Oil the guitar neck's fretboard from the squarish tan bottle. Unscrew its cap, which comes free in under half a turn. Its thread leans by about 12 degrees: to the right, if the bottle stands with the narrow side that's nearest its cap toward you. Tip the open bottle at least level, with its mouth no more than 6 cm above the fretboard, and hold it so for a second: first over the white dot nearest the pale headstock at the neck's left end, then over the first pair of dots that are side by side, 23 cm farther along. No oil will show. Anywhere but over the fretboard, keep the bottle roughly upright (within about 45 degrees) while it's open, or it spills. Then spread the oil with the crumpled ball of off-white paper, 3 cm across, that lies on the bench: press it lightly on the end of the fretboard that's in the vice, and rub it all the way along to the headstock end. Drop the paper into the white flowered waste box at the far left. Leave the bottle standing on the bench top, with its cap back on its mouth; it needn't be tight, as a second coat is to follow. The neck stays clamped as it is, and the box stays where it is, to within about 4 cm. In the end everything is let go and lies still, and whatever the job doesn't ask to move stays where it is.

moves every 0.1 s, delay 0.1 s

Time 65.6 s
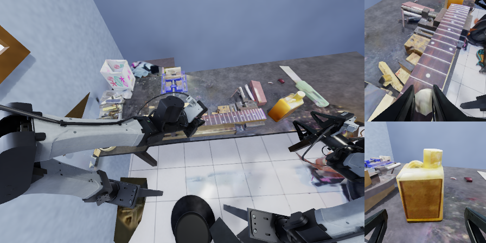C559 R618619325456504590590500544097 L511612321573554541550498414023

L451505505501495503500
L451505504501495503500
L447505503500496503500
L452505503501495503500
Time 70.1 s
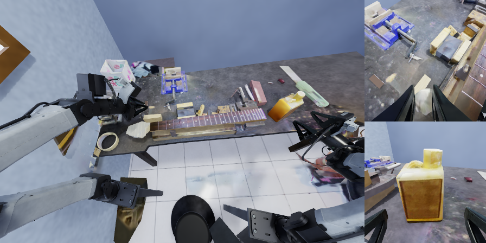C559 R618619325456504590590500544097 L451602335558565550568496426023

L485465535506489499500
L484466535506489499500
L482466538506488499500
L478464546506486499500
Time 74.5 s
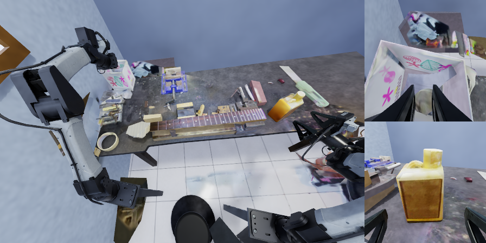C559 R618619325456504590590500544097 L393601412489568572599501515023

L495481502505499500500
L498485501503500500500
L500486501503500500500
L501488500
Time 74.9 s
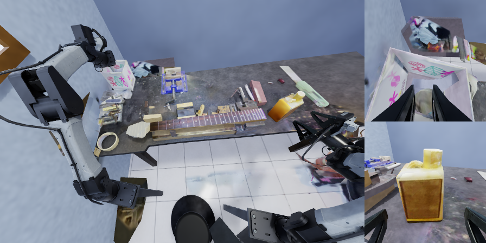C559 R618619325456504590590500544097 L391598413487566574599500517023

L501493499
L501493499
L501493499
L501493499
L501494499
L501495499
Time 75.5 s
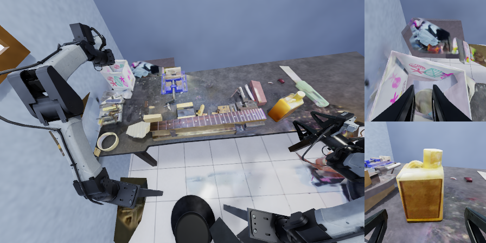C559 R618619325456504590590500544097 L391596414487565575599500517023

hold
hold
L500503500
L500503500
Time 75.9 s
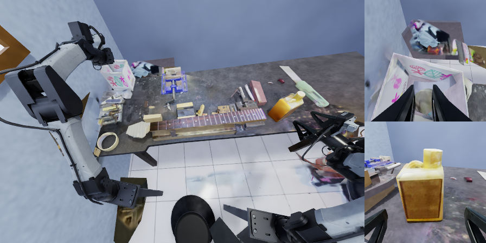C559 R618619325456504590590500544097 L391594414487564575599500517023

L501503500
L500503500
L500503500
L501503500
L501503500
L500502500499500500527
L501503500499500500527
L500502500500500500516
hold
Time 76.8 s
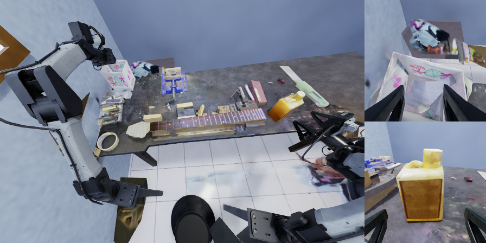C559 R618619325456504590590500544097 L391595413487565575599500517049

hold
L501502500
L502492494
L503482486
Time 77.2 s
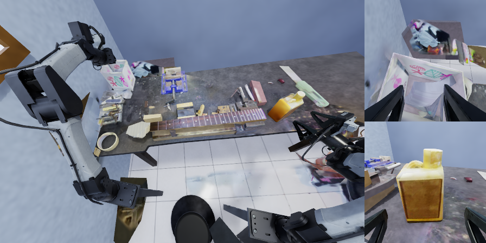C559 R618619325456504590590500544097 L391594413487564575599500517050

L505465476
L506450469
L506450472
L505460477
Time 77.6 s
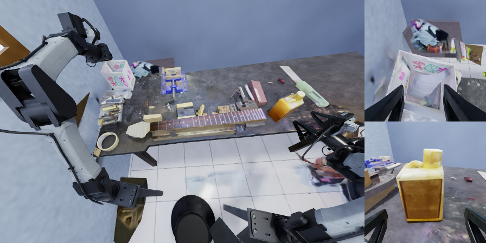C559 R618619325456504590590500544097 L392584407487565575599500517050

L503483486
L502499494
L501504498
L501504498
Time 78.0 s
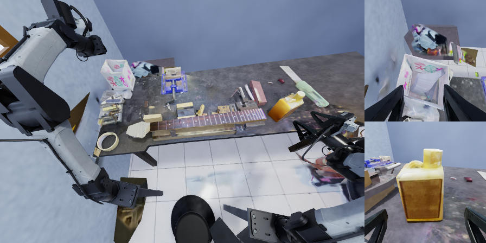C559 R618619325456504590590500544097 L393576403487563576599500517050

L501504498
L501504498
L501503499
L500503499
L500502499
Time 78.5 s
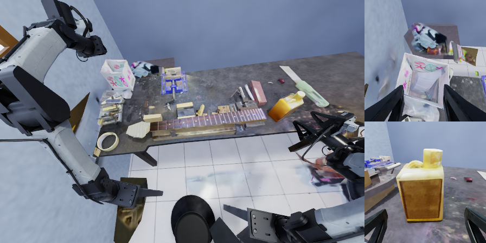C559 R618619325456504590590500544097 L393576402487564576599500517050

L500502499
hold
hold
hold
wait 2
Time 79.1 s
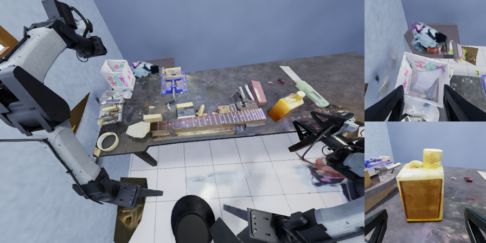C559 R618619325456504590590500544097 L393577402487564575599500517050

hold
hold
hold
hold
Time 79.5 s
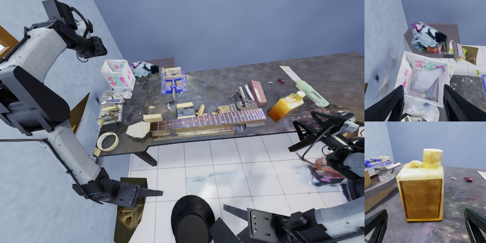C559 R618619325456504590590500544097 L393577402487565575599500517050

hold
hold
hold
hold
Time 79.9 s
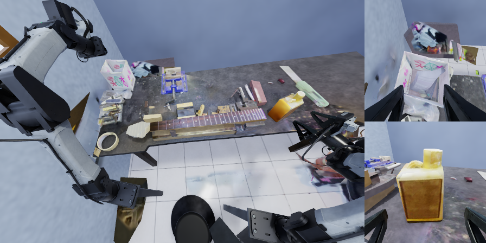C559 R618619325456504590590500544097 L393577402487565575599500517050

hold
hold
hold
hold
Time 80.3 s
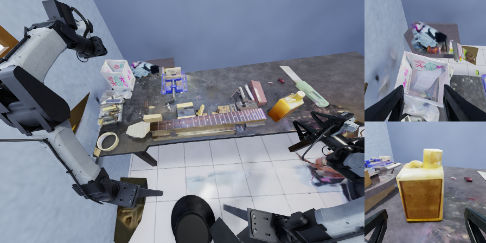C559 R618619325456504590590500544097 L393577402487565575599500517050

done
